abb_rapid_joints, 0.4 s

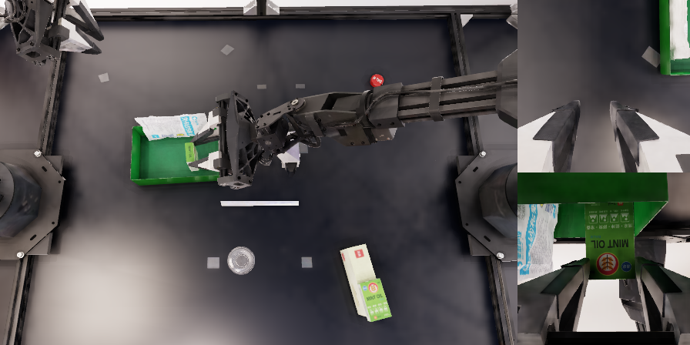R joints -13 25 15 -69 -14 -120, 76 109 83, -5 83 -56, -100 -5 1, 32. L joints 65 -17 33 -25 64 74, 236 265 174, 0 -43 -90, -100 0 0, 21. Camera -131 -4 693, 27 1 -96, 0 -100 -1
T_ROB_R: MoveAbsJ [-12.9,24.5,15.5,-68.6,-13.8,-120.4], vmax, fine, tool0;
T_ROB_R: g_MoveTo 32.3;
T_ROB_L: MoveAbsJ [64.6,-16.5,33.5,-25.2,64.2,74.0], vmax, fine, tool0;
T_ROB_L: g_MoveTo 21.3;

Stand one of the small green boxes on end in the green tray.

T_ROB_R: MoveAbsJ [-12.3,26.9,16.7,-61.2,-14.6,-127.4], vmax, fine, tool0;
T_ROB_R: g_MoveTo 25.8;
T_ROB_L: g_MoveTo 21.8;
